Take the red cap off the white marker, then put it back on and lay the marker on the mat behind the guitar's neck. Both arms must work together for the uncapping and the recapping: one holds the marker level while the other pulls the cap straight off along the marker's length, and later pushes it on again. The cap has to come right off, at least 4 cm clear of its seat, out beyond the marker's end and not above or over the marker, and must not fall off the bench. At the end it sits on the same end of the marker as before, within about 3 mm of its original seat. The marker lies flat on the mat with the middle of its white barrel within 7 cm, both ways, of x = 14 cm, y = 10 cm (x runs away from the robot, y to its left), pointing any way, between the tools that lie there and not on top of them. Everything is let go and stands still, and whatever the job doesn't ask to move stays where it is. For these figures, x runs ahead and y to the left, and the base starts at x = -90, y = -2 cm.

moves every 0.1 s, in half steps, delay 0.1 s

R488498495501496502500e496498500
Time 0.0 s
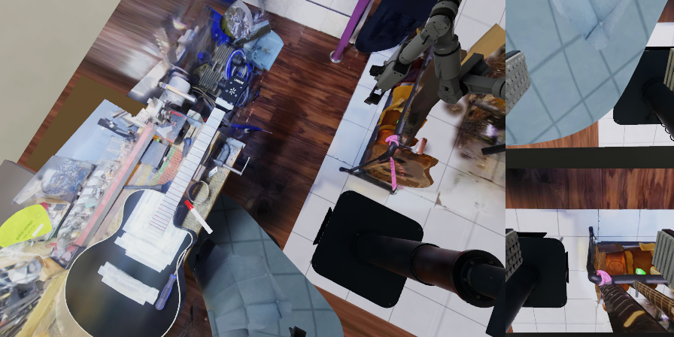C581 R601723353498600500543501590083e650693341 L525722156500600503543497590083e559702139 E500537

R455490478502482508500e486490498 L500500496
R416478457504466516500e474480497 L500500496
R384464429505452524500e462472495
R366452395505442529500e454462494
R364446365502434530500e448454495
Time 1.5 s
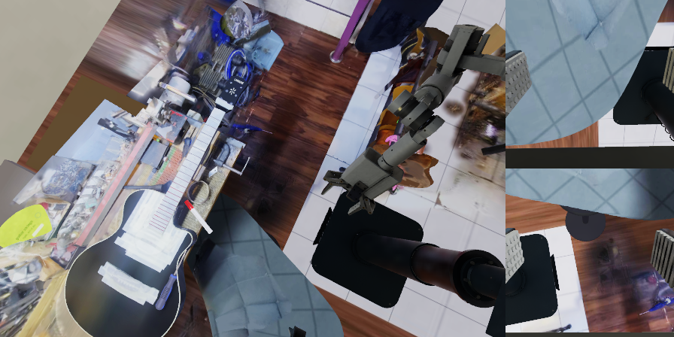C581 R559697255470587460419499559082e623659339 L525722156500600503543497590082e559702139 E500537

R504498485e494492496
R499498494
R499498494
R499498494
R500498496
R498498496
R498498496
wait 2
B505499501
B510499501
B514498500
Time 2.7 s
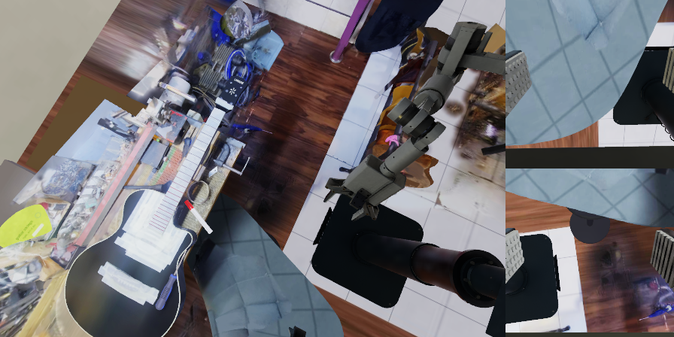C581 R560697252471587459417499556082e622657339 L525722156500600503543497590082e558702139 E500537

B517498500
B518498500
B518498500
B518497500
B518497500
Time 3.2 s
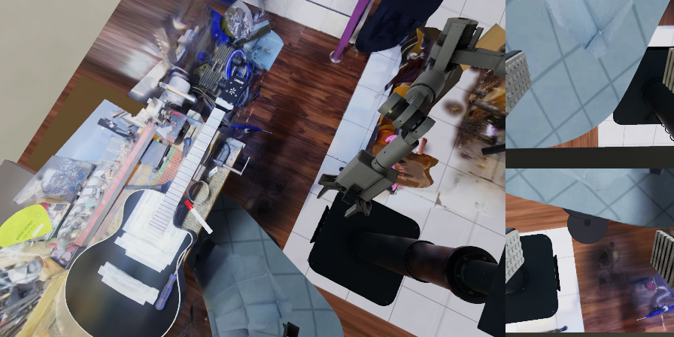C581 R555697255471587459417499556082e617657342 L520722159500600503543497590082e554702142 E500537

B518497500
B519498500
B519498500
B519498500
B518497500
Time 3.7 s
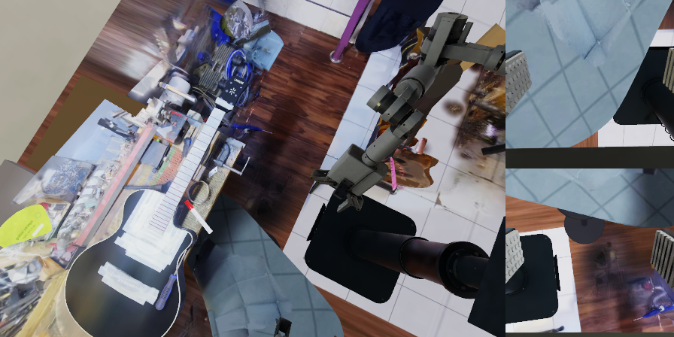C581 R550697258471587459417499556082e612657345 L515722163500600503543497590082e549702145 E500537

B518497500
B518497500
B518498500
B518498500
B518498500
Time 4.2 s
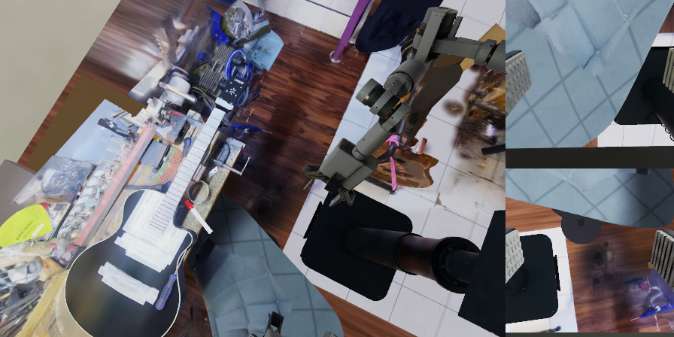C581 R545697262471587459417499556082e607657349 L509722166500600503543497590082e543702149 E500537

B518497500
B518497500
B518497500
B518498500
B518498500
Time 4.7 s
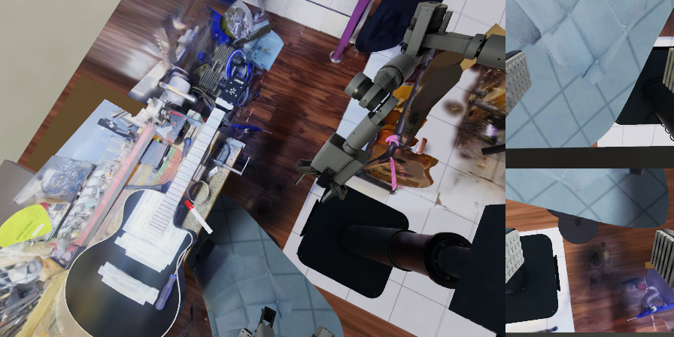C581 R540697265471587459417499556082e602657352 L504722169500600503543497590082e538702152 E500537

B518498500
B518497500
B518497500
B518497500
B518498500
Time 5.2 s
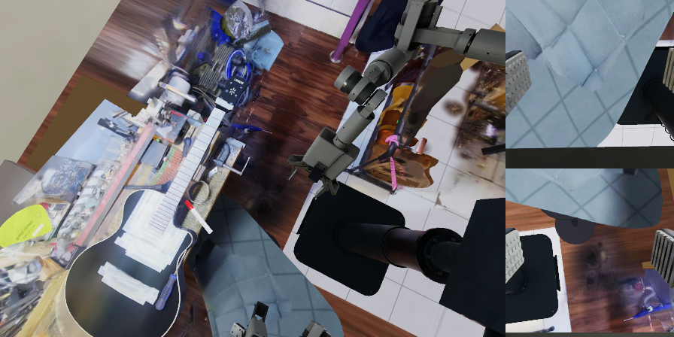C581 R534697268471587459417499556082e597657355 L499722173500600503543497590082e533702155 E500537

B519498500
B519498500
B519497500
B518497500
B518497500
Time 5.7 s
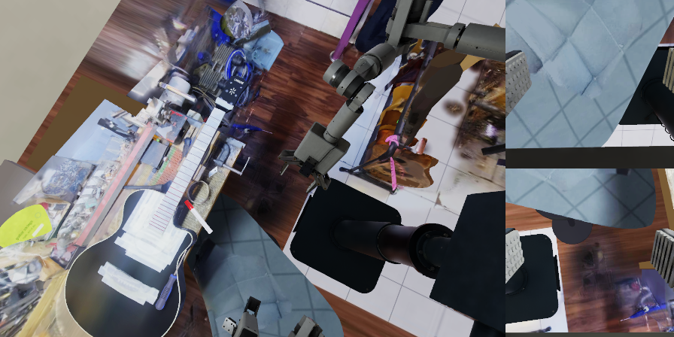C581 R529697272471587459417499556082e591657359 L494722176500600503543497590082e528702159 E500537

B518498500
B518498500
B518498500
B518497500
B518497500
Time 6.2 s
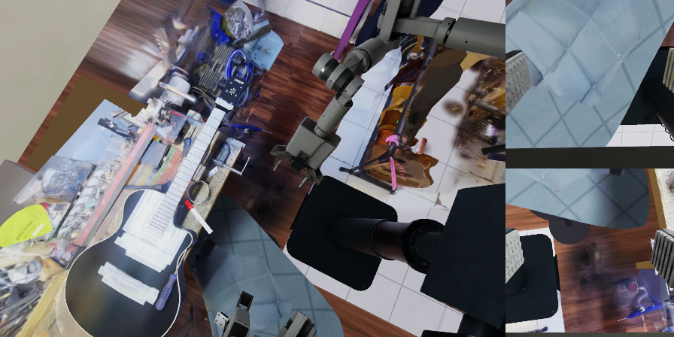C581 R524697275471587459417499556082e586657362 L489722179500600503543497590082e523702162 E500537

B518497500
B518498500
B518498500
B518498500
B518497500
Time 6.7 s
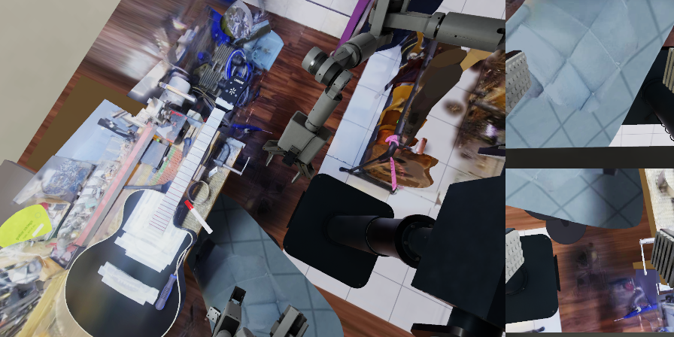C581 R519697278471587459417499556082e581657365 L484722182500600503543497590082e518702165 E500537

B518497500
B518497500
B518498500
B519498500
B519498500
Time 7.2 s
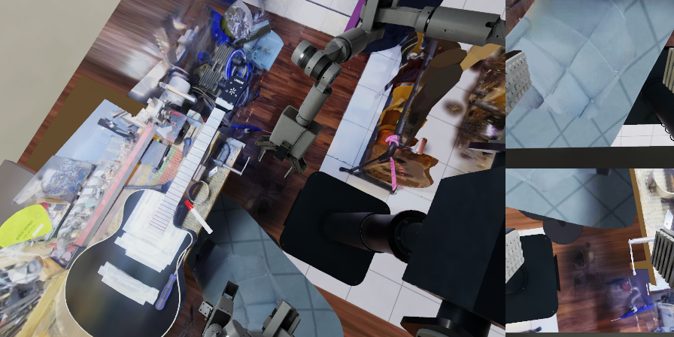C581 R514697281471587459417499556082e576657368 L479722186500600503543497590082e512702168 E500537

B519497500
B518497500
B518497500
B518498500
B518498500
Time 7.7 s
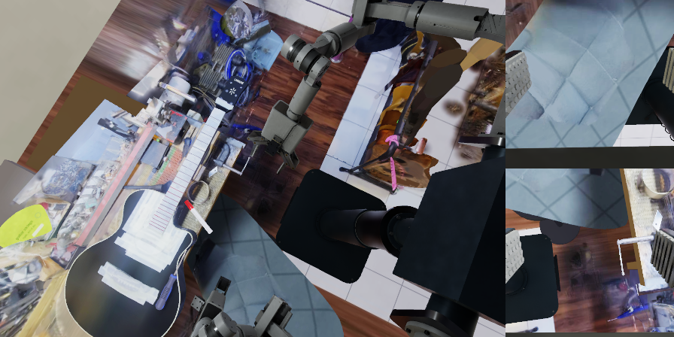C581 R508697285471587459417499556082e571657372 L473722189500600503543497590082e507702172 E500537

B518498500
B518497500
B518497500
B518497500
B518498500
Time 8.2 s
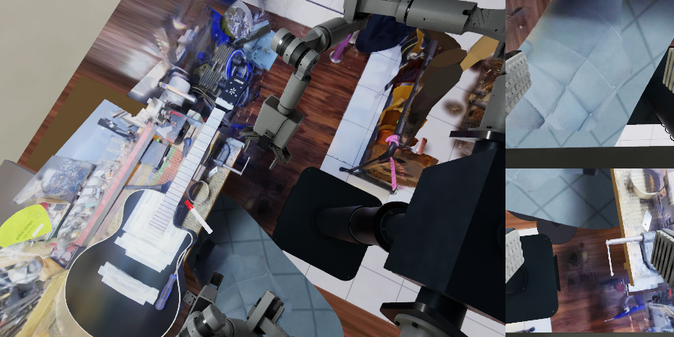C581 R503697288471587459417499556082e566657375 L468722192500600503543497590082e502702175 E500537

B518498500
B518498500
B518497500
B518497500
B518497500
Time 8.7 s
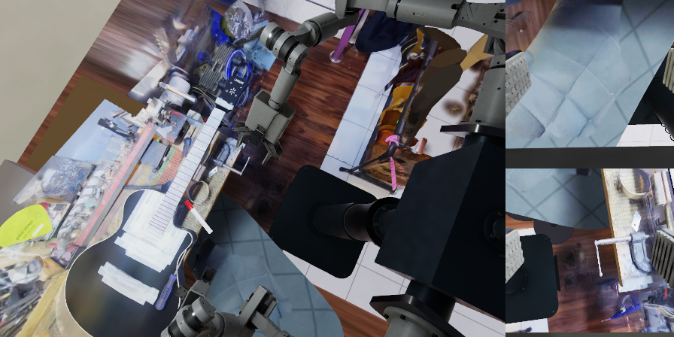C581 R498697291471587459417499556082e560657378 L463722196500600503543497590082e497702178 E500537

B518498500
B518498500
B519498500
B519497500
B519497500
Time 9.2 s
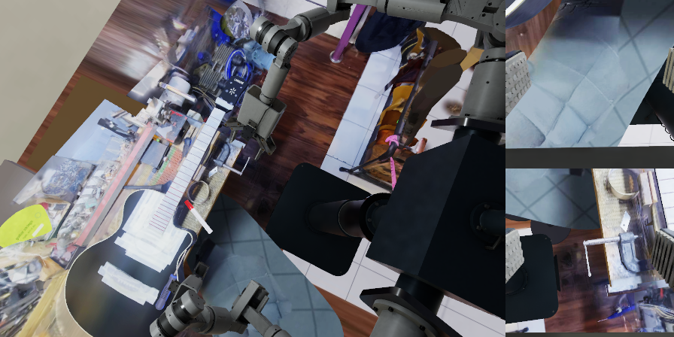C581 R493697295471587459417499556082e555657382 L458722199500600503543497590082e492702182 E500537

B518497500
B518498500
B518498500
B518498500
B518498500
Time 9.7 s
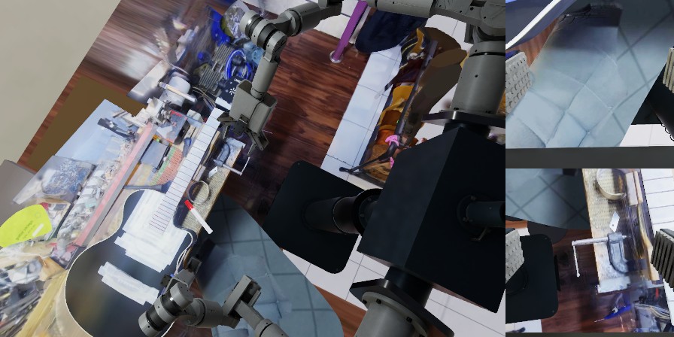C581 R488697298471587459417499556082e550657385 L453722202500600503543497590082e487702185 E500537

B518497500
B518497500
B518497500
B518497500
B518498500
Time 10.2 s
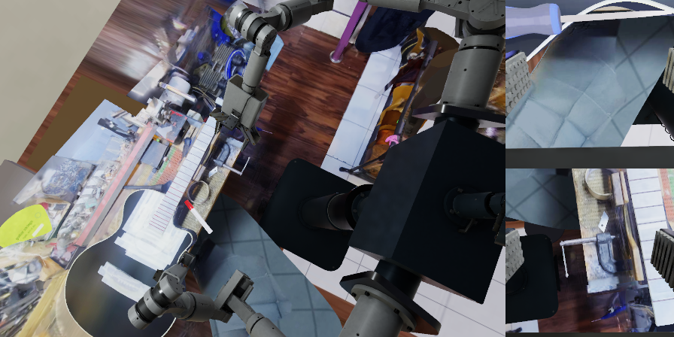C581 R483697301471587459417499556082e545657388 L447722206500600503543497590082e481702188 E500537

B518498500
B518498500
B519498500
B518497500
B519497500
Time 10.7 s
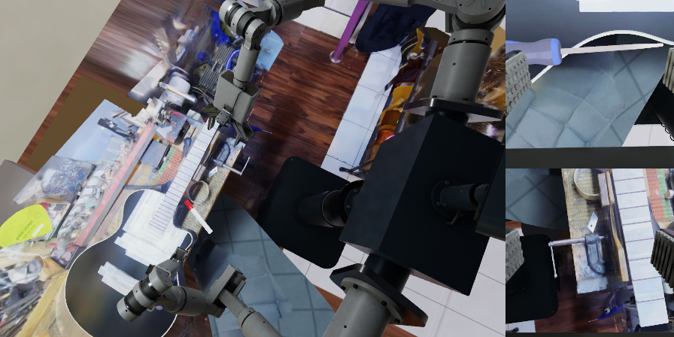C581 R477697305471587459417499556082e540657391 L442722209500600503543497590082e476702191 E500537

B518497500
B513498500
B508499500
hold
hold
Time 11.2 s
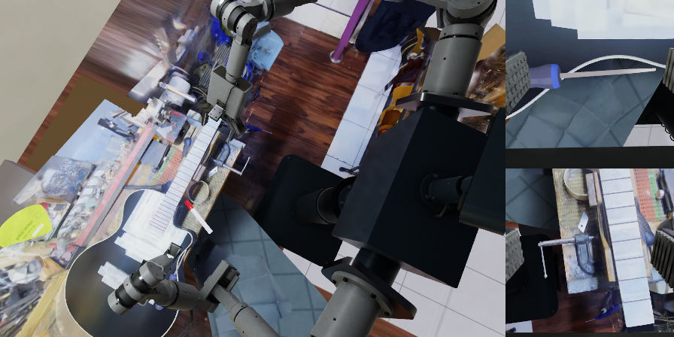C581 R473697307471587459417499556082e536657394 L438722211500600503543497590082e472701194 E500537

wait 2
L497498504e500500500
L489490514501502506500e493496499
L479480530501506515500e487490500
L472472547501508520500e480484501
L471464562500510522500e472478503
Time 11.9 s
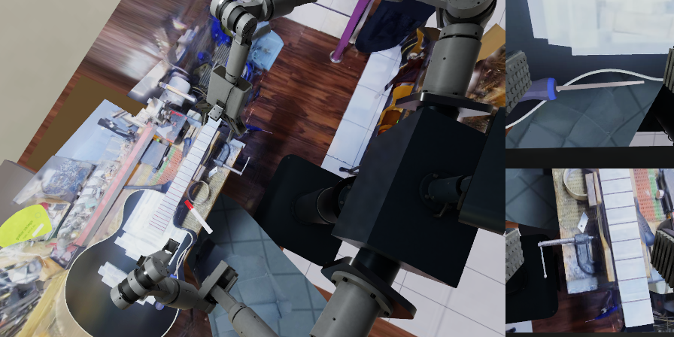C581 R473697307471587459417499556082e536657394 L435719216493600504545500589082e470700194 E500537

L473458572501514524500e469472505
L481456581500518527500e466468504
L493460589500518527500e464464505
L507468590501520524500e464462505
L522478588500522522500e463460503
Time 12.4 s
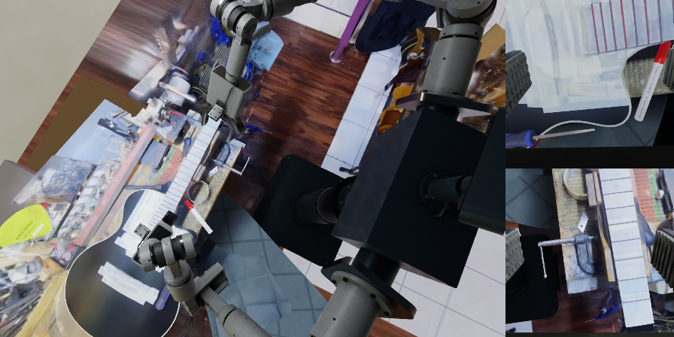C581 R473697307471587459417499556082e536657394 L431709238471595508556510582082e461692195 E500537

L535492579496520520500e464458505
L545508567495520516500e466456504
L552524550492520511500e468458503
L555540528489516505500e472460503
L553548512488512504500e474460502
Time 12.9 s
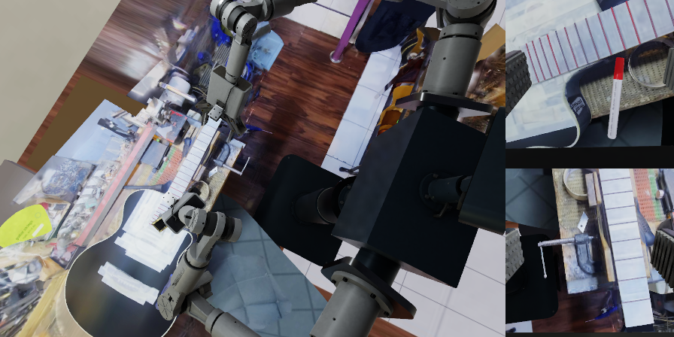C581 R473697307471587459417499556082e536657394 L443710257460591512568521570082e452681196 E500537

L550556493486510503500e477462503
L545558478483508502500e479466504
L537556468482504500500e484468504
L527548464487500500500e485474501
L522540464488500499500e488480499
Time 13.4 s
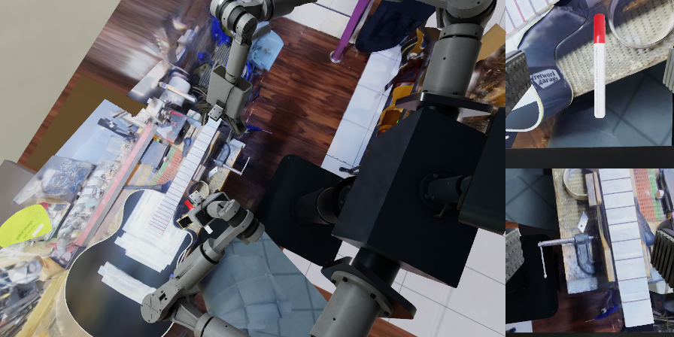C581 R473697307471587459417499556082e536657394 L456725253460592502572530563082e447672197 E500537

L514528470490500498500e494486501
L504516482494500501500e496492502
L501506493e499496503
hold
hold
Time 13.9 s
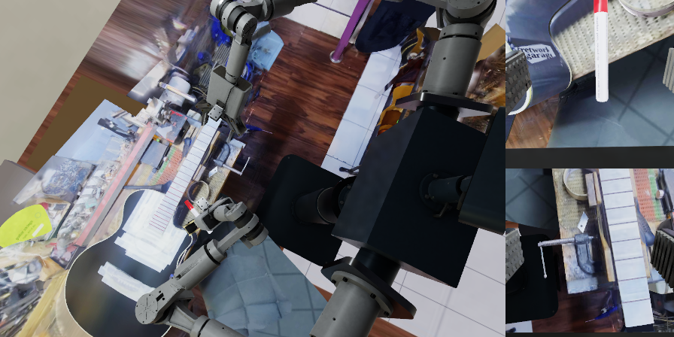C581 R473697307471587459417499556082e536657394 L458730248460592497572533561082e445669197 E500537

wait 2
R496504491 L504508494499500498460
R491506482 L507518487496498497460
R489506479 L507522483496498497460
R493504486 L506514490499500498479e514528488
R493504486 L508514489499498498500e517534489
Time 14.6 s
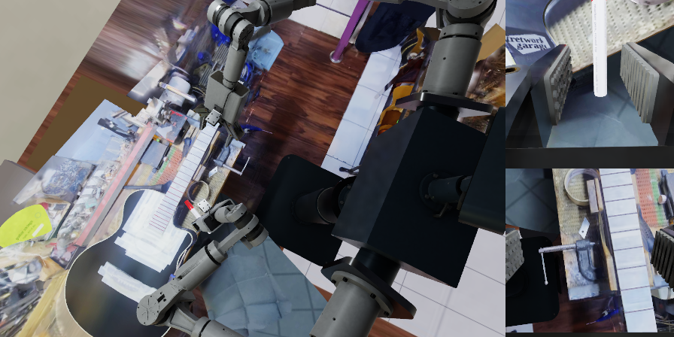C581 R472698304472587459417500556082e534657391 L459733246462592495572533560031e446670195 E500537

R490504480 L512522485496498497505
R488506477 L510524484496500497500
R488506477 L508522485496498497500
R488506477 L509522482496498496500e517530485
R488506477 L510522484e520534481
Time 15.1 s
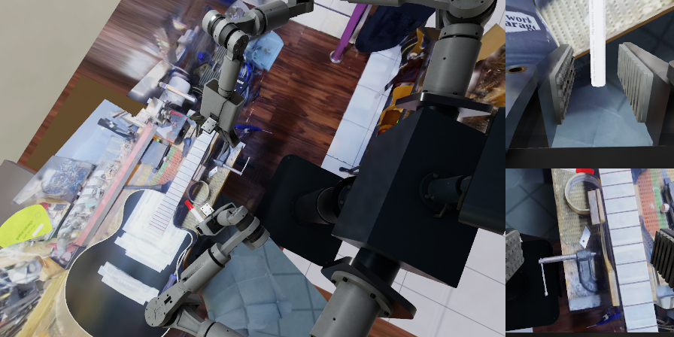C581 R469699299472587459417500556082e532657386 L461739242464593492572533560030e449676192 E500537

R489506479499498498500 L507524487
R490506480 L498522492499498498500
R490506480 L496520493
R491504482 L497518495e514522488
R492504484 L499518494e518526487
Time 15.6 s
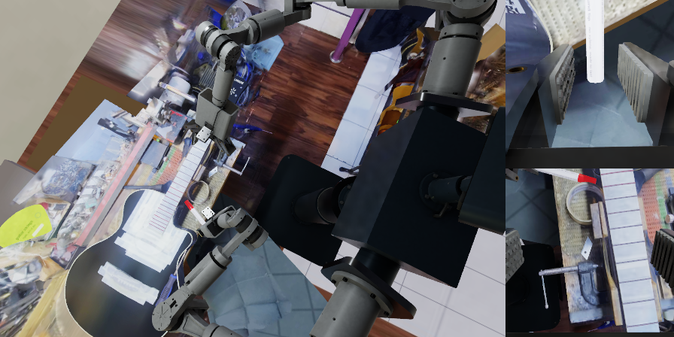C581 R466701293473587458417501556082e530657381 L462744240465593491572533561030e451681188 E500537

R493504486 L502518495
R494504487 L499514494497500499500
R495504489 L499512494
R496502491 L499512498e513518491
R497502495 L499506498e516520492
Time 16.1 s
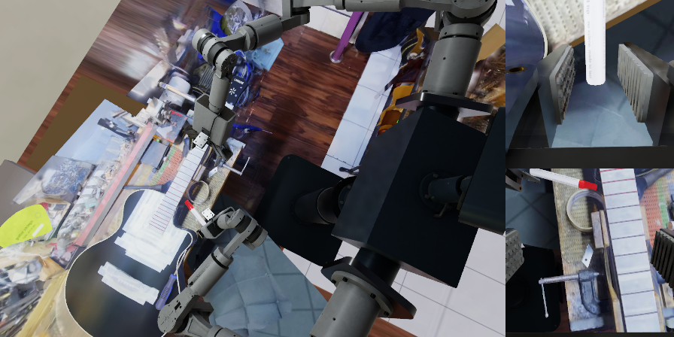C581 R464702290473587458417501556082e529657378 L461748239465593490572533561030e453684186 E500537

R497502495 L501506497
R496502493 L498508501
R496502493 L497508499
R497502495 L497508499
R497502495 L499508498e514518493
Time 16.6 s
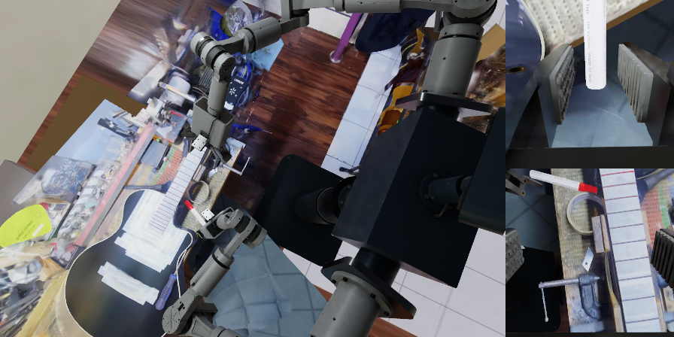C581 R463702289473587458417501556082e529657376 L461750239466593490572533561030e455686184 E500537

R497500495 L499506498e518520491
R498500496 L502506499
R498502496 L499504498
R498502496 L499504498
R498502496 L497506499
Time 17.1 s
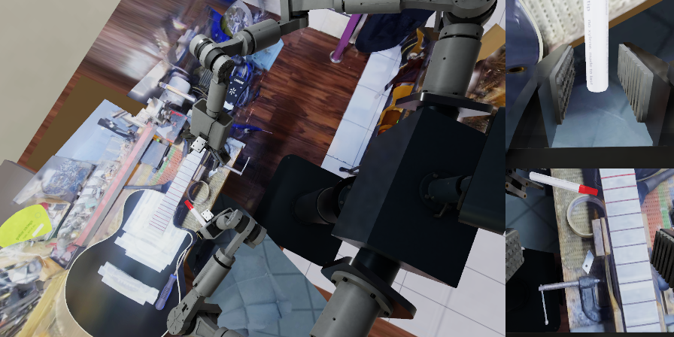C581 R463703287473587458417501556082e528657375 L460751238465593490572533561030e458689183 E500537

R498500496 L498506501e515516495
R498500496 L499504498e517518494
R498500496 L502506499
R498502496 L500506500
R498502496 L498504501
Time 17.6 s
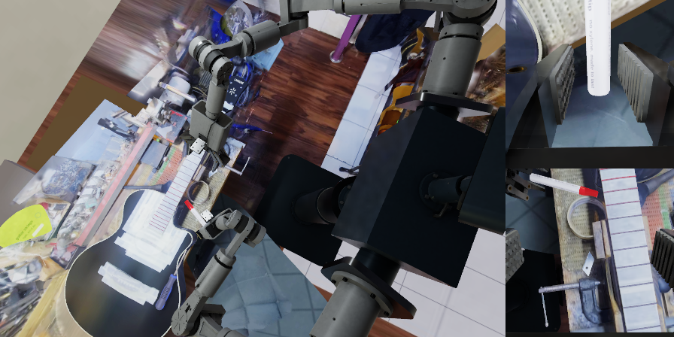C581 R462703287473587458417501556082e528657374 L459752238465593490572533561030e460691182 E500537

R498502496 L497504499
R498502496 L499504498e513514494
Le513514495
hold
hold
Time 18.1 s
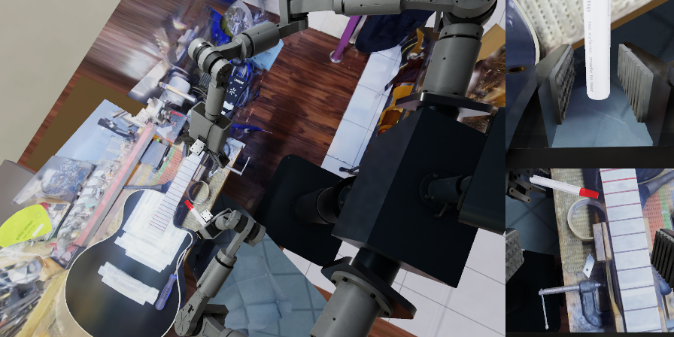C581 R462703286473587458417501556082e528657373 L459753238465593490572533561030e461693181 E500537

hold
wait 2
L500500500500500500470
L500500500500500500470
L500500500500500500480
L500500500500500500486
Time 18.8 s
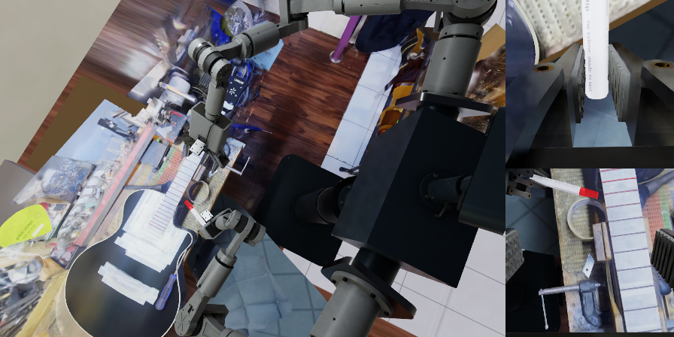C581 R462703286473587458417501556082e528657373 L459753238465593490572533561015e461693181 E500537

L500500500500500500486
L500500500500500500486
L502488499
L505474497500498500490
L510454497501500497490
L510438497503506496490
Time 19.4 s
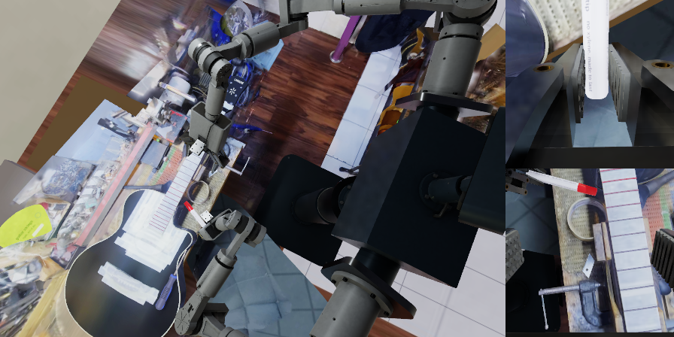C581 R462703286473587458417501556082e528657373 L460750236466593489572534561015e462694182 E500537

L507436501504520496490e494496501
L508440503506532495490e588576505
L505446506505532493490
L518460504504528485490
L501468520504530487490e565532550
